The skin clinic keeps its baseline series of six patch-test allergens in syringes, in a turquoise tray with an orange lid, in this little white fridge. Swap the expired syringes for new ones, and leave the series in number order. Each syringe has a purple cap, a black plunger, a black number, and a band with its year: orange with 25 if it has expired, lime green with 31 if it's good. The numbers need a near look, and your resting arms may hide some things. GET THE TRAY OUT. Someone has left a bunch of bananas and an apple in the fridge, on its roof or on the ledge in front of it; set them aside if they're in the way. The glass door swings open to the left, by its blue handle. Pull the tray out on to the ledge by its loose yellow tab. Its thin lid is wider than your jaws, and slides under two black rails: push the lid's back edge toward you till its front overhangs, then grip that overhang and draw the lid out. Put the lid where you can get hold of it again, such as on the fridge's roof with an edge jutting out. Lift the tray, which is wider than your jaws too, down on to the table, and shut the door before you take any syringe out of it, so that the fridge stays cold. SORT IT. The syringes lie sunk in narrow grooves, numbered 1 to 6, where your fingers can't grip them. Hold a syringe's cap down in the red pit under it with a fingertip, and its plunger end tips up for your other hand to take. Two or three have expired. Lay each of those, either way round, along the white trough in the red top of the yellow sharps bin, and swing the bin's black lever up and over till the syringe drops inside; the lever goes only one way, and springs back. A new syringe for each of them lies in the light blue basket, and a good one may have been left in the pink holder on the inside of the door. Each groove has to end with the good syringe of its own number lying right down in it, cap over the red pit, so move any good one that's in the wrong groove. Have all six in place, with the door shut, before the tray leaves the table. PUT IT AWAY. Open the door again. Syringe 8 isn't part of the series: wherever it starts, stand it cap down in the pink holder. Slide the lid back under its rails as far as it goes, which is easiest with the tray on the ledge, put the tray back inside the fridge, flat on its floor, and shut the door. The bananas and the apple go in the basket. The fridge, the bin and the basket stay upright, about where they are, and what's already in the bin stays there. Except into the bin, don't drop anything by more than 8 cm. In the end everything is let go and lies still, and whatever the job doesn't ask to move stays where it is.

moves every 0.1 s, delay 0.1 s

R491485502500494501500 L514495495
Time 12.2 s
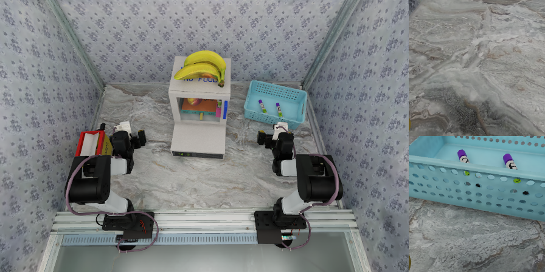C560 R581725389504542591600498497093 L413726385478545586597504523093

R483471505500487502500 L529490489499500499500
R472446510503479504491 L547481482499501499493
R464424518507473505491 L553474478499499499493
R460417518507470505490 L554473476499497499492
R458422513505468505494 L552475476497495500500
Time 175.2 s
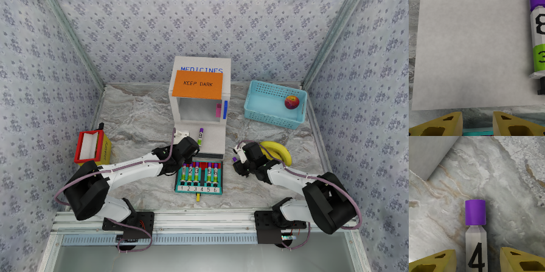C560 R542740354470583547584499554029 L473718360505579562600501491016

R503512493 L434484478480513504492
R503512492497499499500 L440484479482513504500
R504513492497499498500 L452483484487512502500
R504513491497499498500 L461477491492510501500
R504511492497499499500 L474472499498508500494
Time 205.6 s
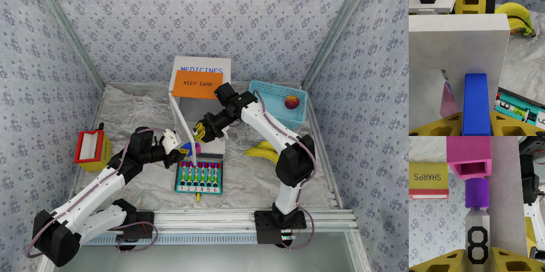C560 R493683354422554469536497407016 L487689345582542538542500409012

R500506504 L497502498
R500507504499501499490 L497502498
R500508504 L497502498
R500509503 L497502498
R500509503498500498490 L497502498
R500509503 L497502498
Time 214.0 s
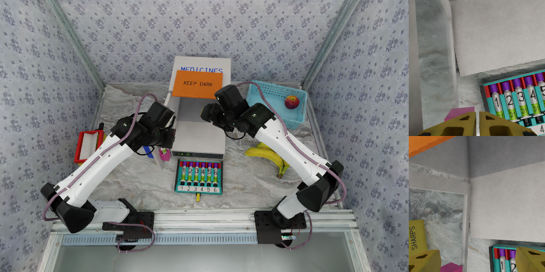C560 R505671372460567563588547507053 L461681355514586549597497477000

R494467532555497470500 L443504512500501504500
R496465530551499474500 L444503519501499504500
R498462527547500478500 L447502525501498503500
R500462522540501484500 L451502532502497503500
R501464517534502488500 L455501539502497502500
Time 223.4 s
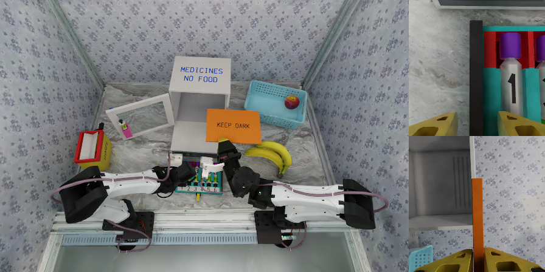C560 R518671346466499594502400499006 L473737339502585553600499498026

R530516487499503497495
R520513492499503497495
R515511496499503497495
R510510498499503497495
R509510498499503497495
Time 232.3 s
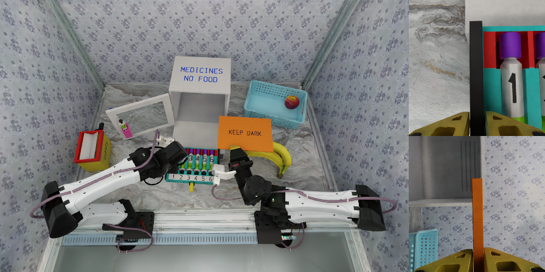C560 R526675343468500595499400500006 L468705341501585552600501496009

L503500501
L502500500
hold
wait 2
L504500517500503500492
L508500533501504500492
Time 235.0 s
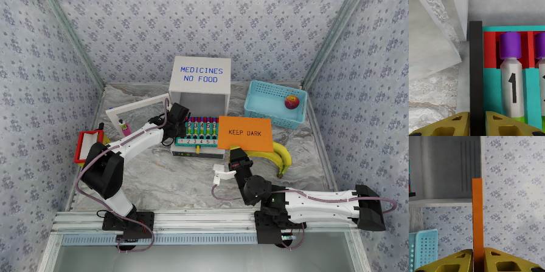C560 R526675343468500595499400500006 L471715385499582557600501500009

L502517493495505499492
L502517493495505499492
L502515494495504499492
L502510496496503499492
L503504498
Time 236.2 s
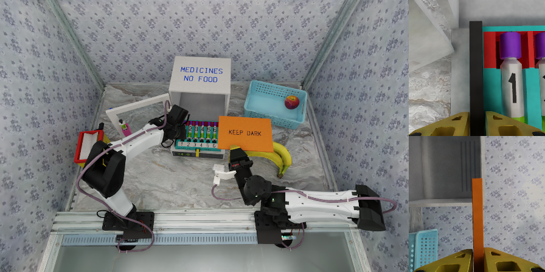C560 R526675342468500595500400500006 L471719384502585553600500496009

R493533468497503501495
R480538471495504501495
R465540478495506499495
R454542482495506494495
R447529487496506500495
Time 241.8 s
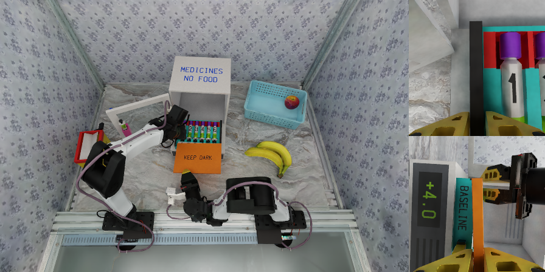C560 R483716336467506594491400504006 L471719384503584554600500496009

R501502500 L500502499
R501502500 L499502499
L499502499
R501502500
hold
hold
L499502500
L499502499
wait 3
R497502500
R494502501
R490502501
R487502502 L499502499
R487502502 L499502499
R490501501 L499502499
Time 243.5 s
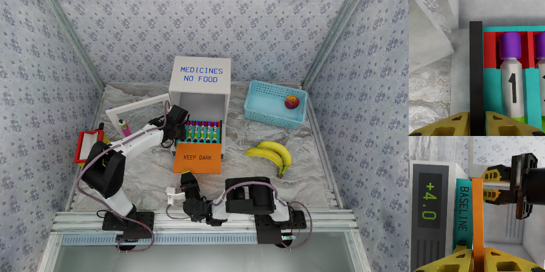C560 R482716336468506594492400504006 L471719384503584554600499496009

R492501500 L499502499
R492501500
R492501500500499502495
R493501500500499505495 L499502499
R494502500500499507495 L499502499
R495502499500499508495
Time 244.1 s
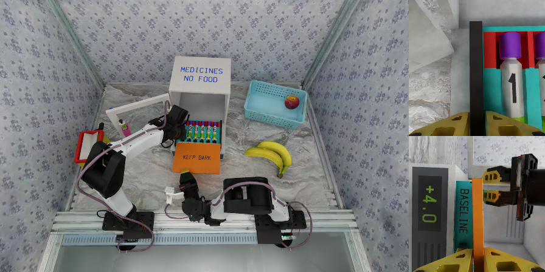C560 R481717336468505595494400503006 L471719384503584554600499496009

R495504499500499508495 L499502499
R496505499500499509495 L499502499
R496504499499499509495
R496503499498499509495
R496502502498499509495
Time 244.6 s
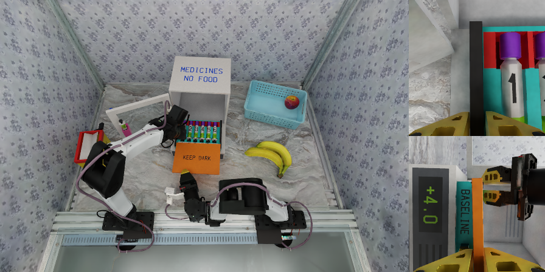C560 R481718336468503595494400501006 L471719384503584554600499496009

R497502506498498509495
R498502509498498508495 L499502499
R499502512498498508495
R500502514499499507495
R501501513500499505495
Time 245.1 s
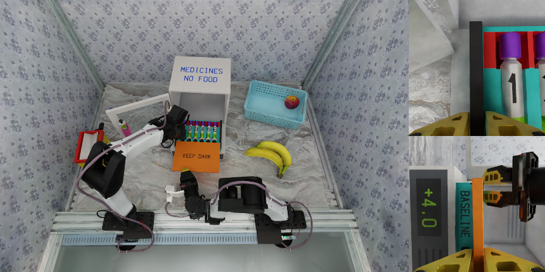C560 R481718339467503594498400502006 L471719384503584554600499496009

R501501514500499503495
R502500515
R503501515
R503501514501500501495
R503501509
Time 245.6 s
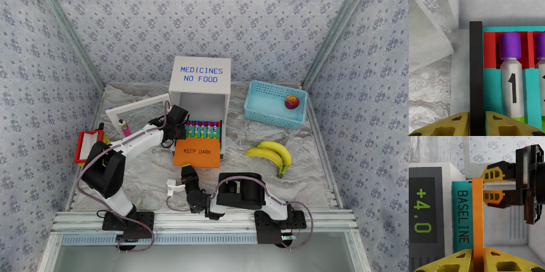C560 R481718345467502594499400502006 L471719384503584554600499496009

R502501505
R502501503
R502501502
R502501502
R502501502
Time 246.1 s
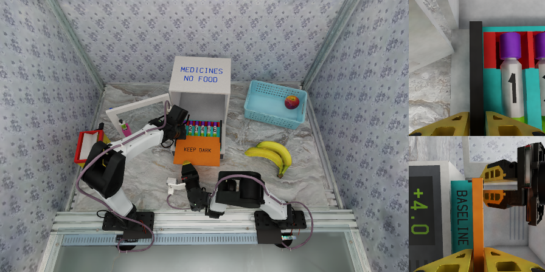C560 R482718346467501594499400501006 L471719384503584554600499496009

R502500501
hold
hold
hold
hold
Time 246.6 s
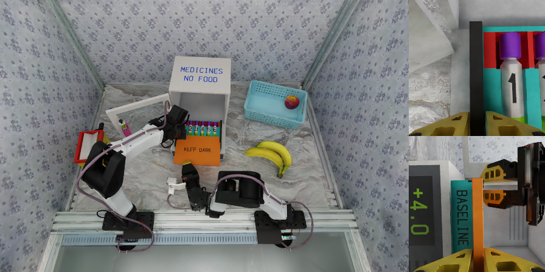C560 R482718346467501594499400501011 L471719384503584554600499496009

hold
R501500500500500501535 L500500500
R501500500500500501535 L500498500
R499499500500500502524 L500497500500500501514
R496495499500499503500 L500496500
R496493498500499504500 L500496500500500501508
R496494498500499504500 L500495499
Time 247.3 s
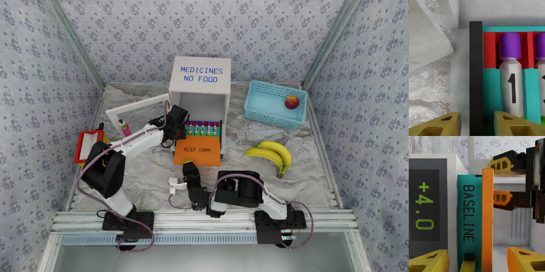C560 R483720347467502595497400501039 L471719384503584554600499497021

R500494491500500504500 L499486498499501502506
R503493485500501503500 L498478497498502502508
R507494478500501503500 L497465495497502503506
R510494472 L496455493498502503500
R512495471495506508500 L494438486498506503500
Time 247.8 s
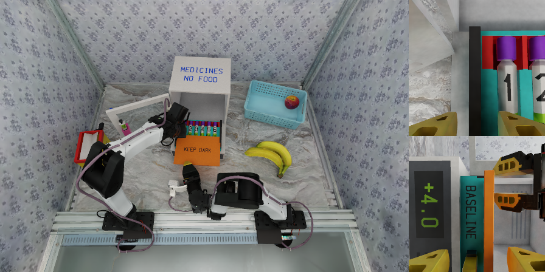C560 R483721342466503594496400502039 L472713384503585552600499497027

R513494473491510515500 L492425478498510503500
R515491479482519526505 L491412472499513503494
R517490484475527534505 L489406468500515503494
R518492488467535541506 L484416468499517504493
R523497486458542546500 L480427469498518506500
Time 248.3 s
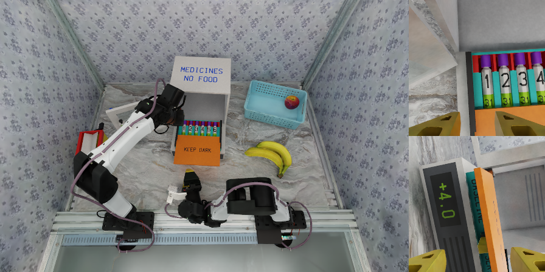C560 R482721335475514596523405520046 L472680380511583555599496486020

R530497483450548552506 L471442477497519506494
R534492480442556560505 L466451484498521506500
R539489480435563564506 L458466495499521506494
R546488481429570566500 L457477502499523506500
R553490486427575562500 L452491513498524506500
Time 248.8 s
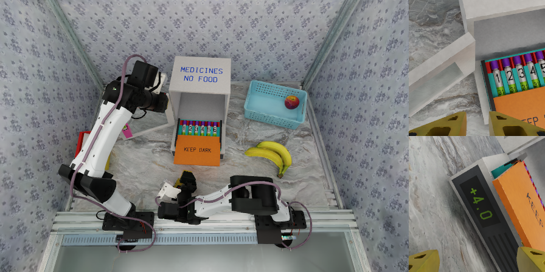C560 R478725333481538590555427542054 L458662381517581556596498474012

R558491493426577557500 L450498520499524505500
R558492498432574547500 L446504524499523504500
R551495497441564535500 L445506525500522503500
R538500491457544521500 L449504526501520502494
R524505483470525510500 L453503525502518501494
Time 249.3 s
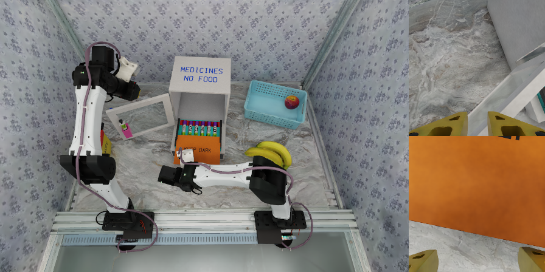C560 R491725339499588547600498505054 L427665397521583552592501461005

R513502480481512504500 L467508519502516501493
R510496486489506501500 L478515513502514500500
R510492492494503499500 L494524500500512500500
R511491495497501498500 L503530496500510500500
R511490497498501498500 L505524496502508500500
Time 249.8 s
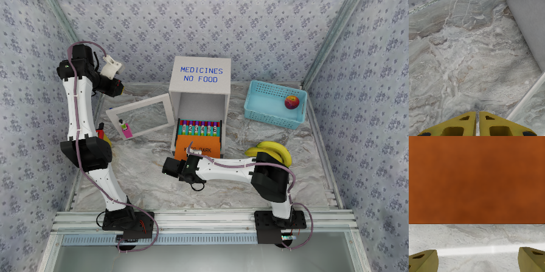C560 R491728335498593537600503498054 L418679401527586544589495455000

R511490498498500497500 L505504498508507501500
R510490498 L504482501513506502500
R507490499 L504474500513506502500
R503492499 L504474500511505502500
R500495500 L504478498508505502500
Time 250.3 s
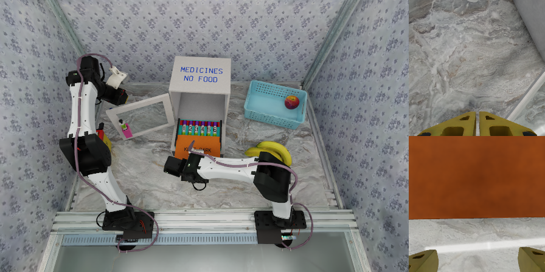C560 R494725334501594535600500498054 L418684401527585545589496454000

L504481496507505501500
L504481496506505501500
L504483496506505501500
L503488497504503501500
L502494499
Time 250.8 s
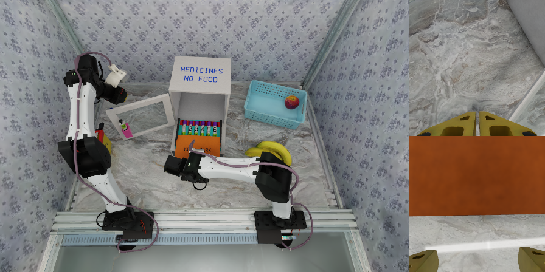C560 R494725334501594535600500498054 L419680400528583549587500450000

L500499500
hold
hold
R499501507
R499501513501498500500
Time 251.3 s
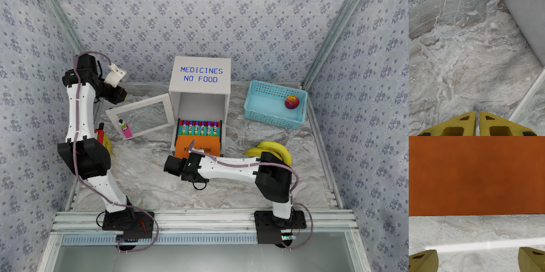C560 R494725334501594535600500498054 L419679400528583549586501450000

R499502519
R499503521
R497504522
R496505523
R496508525
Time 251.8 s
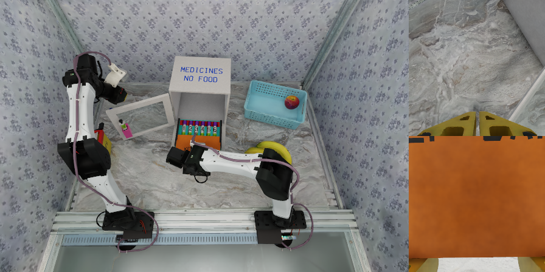C560 R495723342501594535600500498054 L419679400528583549586501450000

R496510527
R496512528
R496513528
R496513527
R496513527
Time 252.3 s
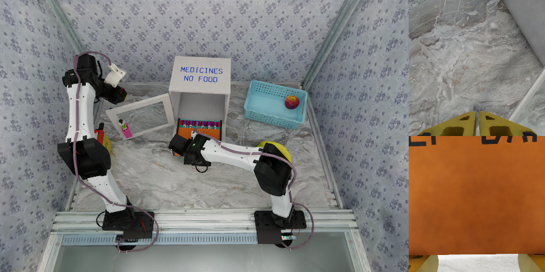C560 R496722352500594535600500498054 L419679400528583549586501450000

R496513525
R496513523
R496513520500500499500
R495513518
R495514512
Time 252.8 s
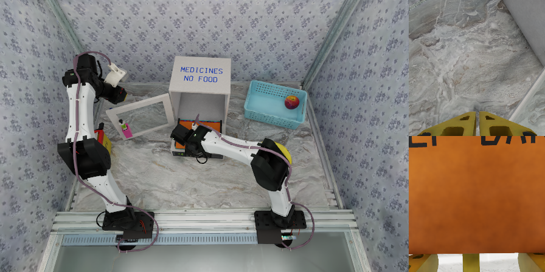C560 R495721361500593536600501497054 L419679400528582549586501450000

R496514507
R497515504
R497515504
R497515503
R497514504
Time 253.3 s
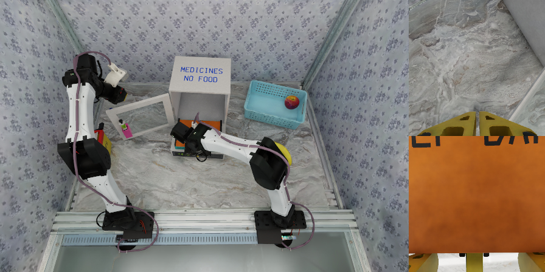C560 R495722361500593536600500498054 L419679400528582549586501450000

R497512503
R497507503
R498501503
R498499502
R498499502
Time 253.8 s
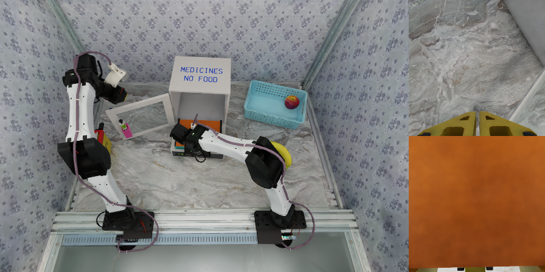C560 R495725362502594535600499498055 L419679400528583549586501450000

R498499502
R499499502
hold
hold
hold
hold
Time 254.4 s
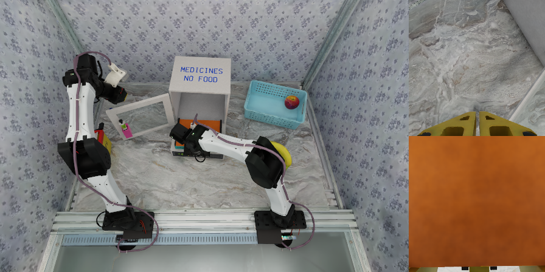C560 R494725362501594535600500498055 L419679400528583549586501450000

R501499510506501500500
R502498519512501500500
R503498528517501499500
R507498533521502498500
R508496541523502497500
R508493548524501497500
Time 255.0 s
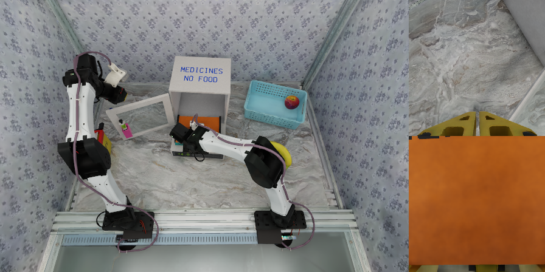C560 R493726369499588548600502499055 L419679400528583549587501450000

R509492552524501497500
R509494553524502496500
R510499550522502495500
R509502547521502495500
R510503544519502495500
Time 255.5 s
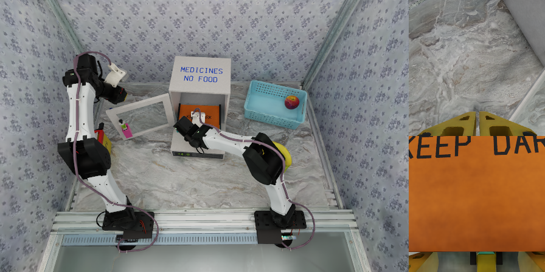C560 R493723388498573568600504499055 L419679400528583549587500450000

R510502542518502495500
R510502539515502495500
R510502536512503496500
R509502530509503496500
R507499527507503497500
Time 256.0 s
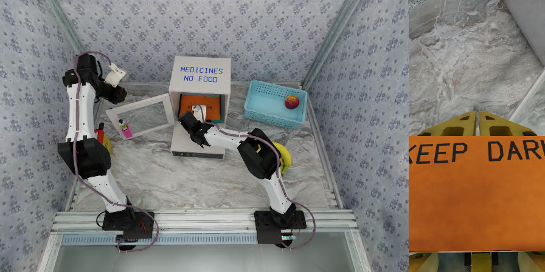C560 R495725402500562578600501499055 L419679400528583549587500450000

R504494525506502499500
R502491523506502500500
R502491520505502500500
R502490518504502500500
R501488514503502500500
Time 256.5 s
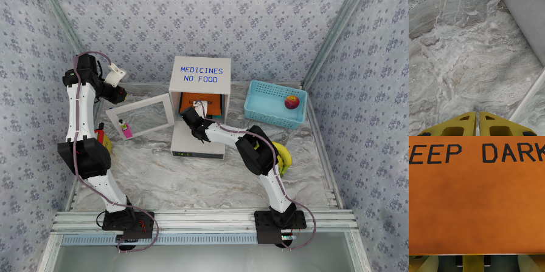C560 R496724409502560580600500498055 L419679400528583549587500450000

R501487510
R501485507
R502485505
R502484505
R502483505
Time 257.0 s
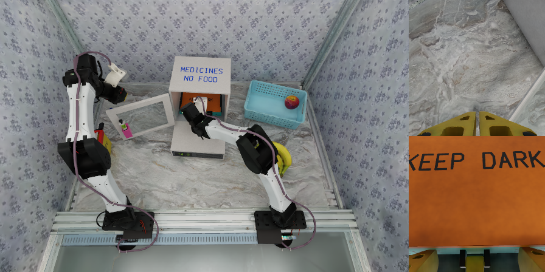C560 R496721411502559581600500498055 L419679400528583549587500450000

R502481506
R502481505
R502485487501502500500
R501491467500502500500
R501495452
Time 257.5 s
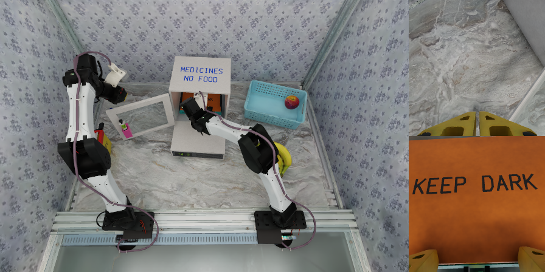C560 R497718413503558581600500496055 L419679400528583549587500450000

R498490444500501500500
R494482452
R497481462503501502500
R503484476502502502500
R507489484501503501500
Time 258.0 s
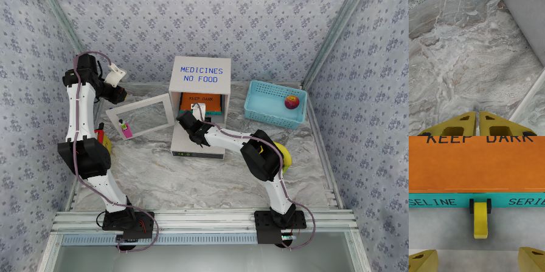C560 R495717398501559581600499499055 L419679400528583549587500450000

R505490488501503501500
R505490489501503501500
R505490489
R505490489
R503491490
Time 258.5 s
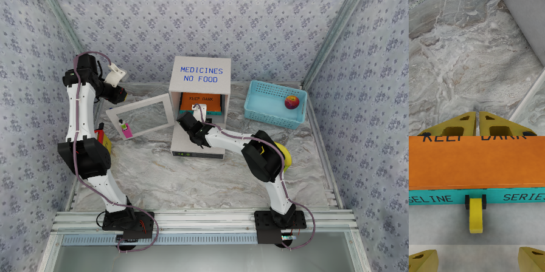C560 R496716397503559581600500497055 L419679400528583549587500450000

R501493492
R501498496
R502502498
R502503500
hold
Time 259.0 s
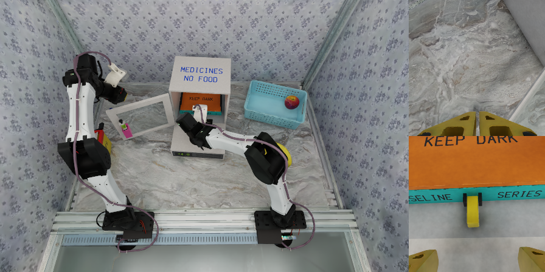C560 R497715395503558581600500496055 L419679400528583549587500450000

hold
hold
R502495486499495499500 L503500491500501500500
R505489470498490499500 L506500482
R513480453497484497500 L510500470500503500500
R513471444496479497500 L513493462503504500500
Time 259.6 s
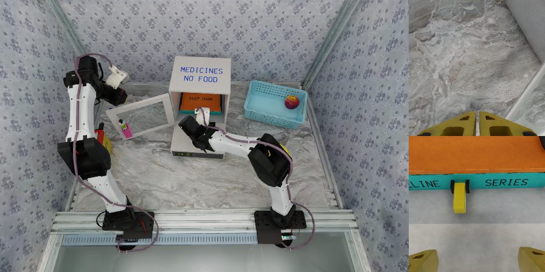C560 R502714387502560580600497500055 L420683396529585544587496450000

R525476451493475492500 L519485452506506501500
R539488460490473485500 L526485442506508501500
R554502470488473477500 L536487438506509500500
R564510476486473473500 L545489440506510499500
R569512479486473472500 L554492447506511498500
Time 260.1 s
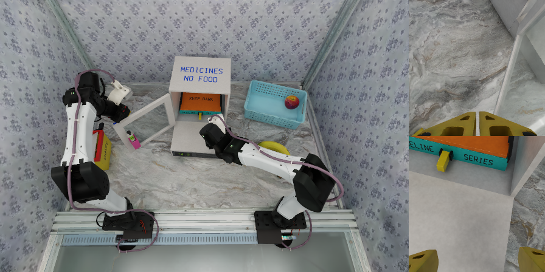C560 R524704372493567574594480527055 L432680373532584545582498443000

R568510477486472473500 L557494453506509496500
R566509476486470473500 L562495464507508494500
R564508476485469474500 L566494471509508492500
R564508477486470475500 L570493483510506491500
R562508477486470476500 L572493492511504489500
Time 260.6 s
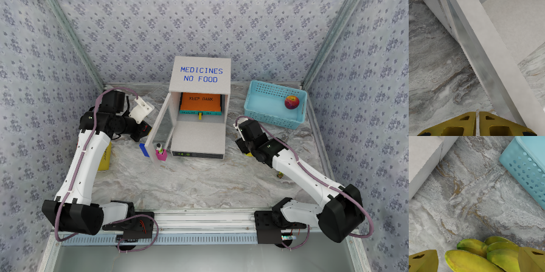C560 R557702367501576565577457548055 L459679359544578544572499431000

R556508479487473479496 L570495506512495489500
R549507482487475482500 L568496516514488488500
R538507485489478486500 L565497530516480487500
R531506487490480489500 L564498542517476485500
R520504491493483494500 L559501555518472485500
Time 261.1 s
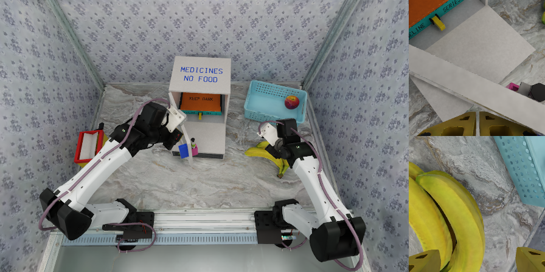C560 R581702362511581557558448563051 L487685362545571554577500437000

R514503494495487497500 L554500562519469485500
R502502498496489500500 L544495565520469485500
R495502500498490502500 L538488565520470486500
R491501502499491503500 L529475560520475486500
R491500503499493503500 L523467554520479486500
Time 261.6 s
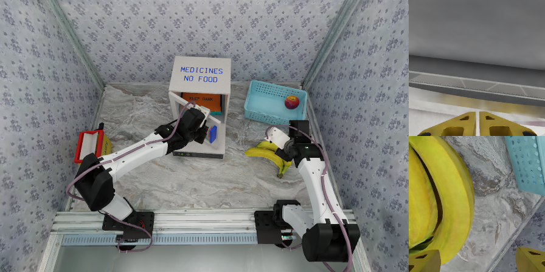C560 R585703360512583555552448568051 L502696380528565570592503460000

R492500503499494504500 L515466543518483488500
R492500503500495504500 L511468536516486490500
R493500503500496504500 L509470531514488491500
R495499503500497503500 L508472528513490492500
R497499503 L507473527513491492500
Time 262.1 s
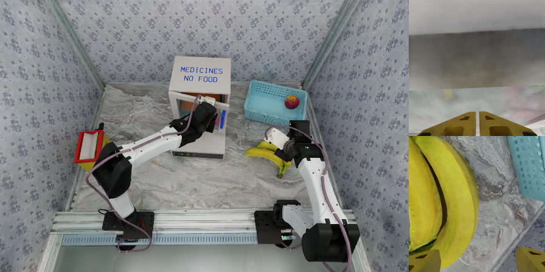C560 R583703360508583555550449570051 L505694390520558579596503473000

R498499503 L506475526512491492500
R499498503 L507475525512492493500
R500497502 L507476524511493493500
R500496502 L505477520510494493500
R501496502 L503478515509495493500
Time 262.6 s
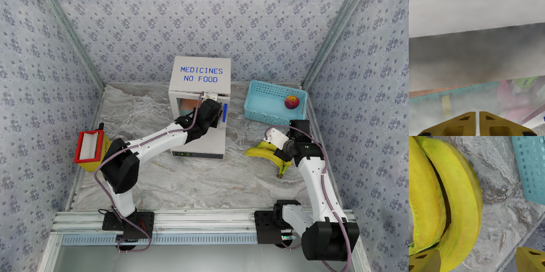C560 R583703360506584554550451571051 L507693396517554582598503478000

R501497502 L501479513509496494500
L501479512509496494500
L501479512509496494500
L501480512508496495500
L501482510508497495500
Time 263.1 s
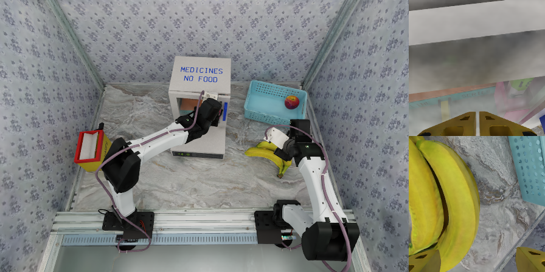C560 R583703361506584555550450571051 L508691397517552584598502480000

L501485508506497496500
L500490506504498497500
L500494504
L500494503
R500508507501498500500 L498494487502498498500
